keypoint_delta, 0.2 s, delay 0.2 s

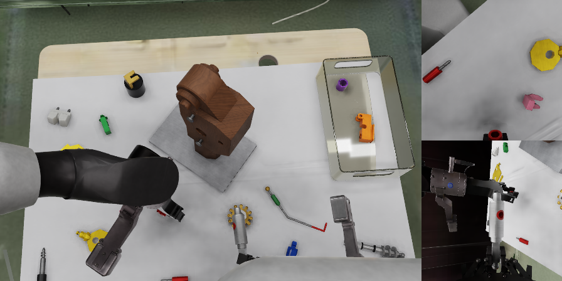R 62 809 59, -89 34 31, 38 92 8, 11. L -95 918 169, 3 100 -1, -85 3 53, 21. Camera 964, 0 95 32, 100 0 0

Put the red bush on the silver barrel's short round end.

R500500499504509501496489500 L523451513560498478524493502
